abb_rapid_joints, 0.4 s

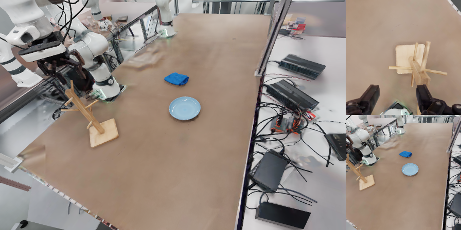R joints -23 -35 -21 -133 -13 98 6, 289 238 382, 0 -1 -100, 74 -68 0, 56. Camera 588 880 734, -55 -35 -76, -41 91 -11
MoveAbsJ [-22.6,-34.9,-21.1,-132.7,-12.6,98.1,6.4], vmax, fine, tool0;
g_MoveTo 56.4;

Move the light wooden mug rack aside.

MoveAbsJ [-24.4,-35.2,-23.4,-133.3,-14.2,99.0,5.5], vmax, fine, tool0;
g_MoveTo 57.1;
